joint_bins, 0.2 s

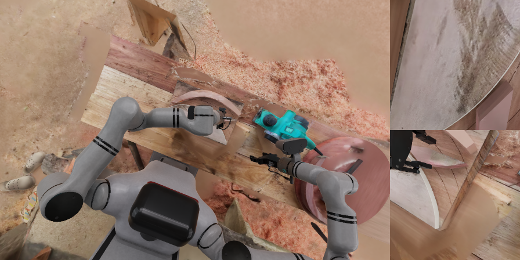R joints 35 44 -132 -86 -65 -77 162, 245 -320 164, -14 26 -95, 47 -83 -30, 62. L joints -81 -116 128 56 115 66 4, 341 -121 87, 11 -32 -94, 95 31 0, 41. Camera 313 14 908, -9 -4 -99, 39 -92 0

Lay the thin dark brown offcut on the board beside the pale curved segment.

128 128 128 128 128 128 128 248 121 138 138 133 113 125 123 254
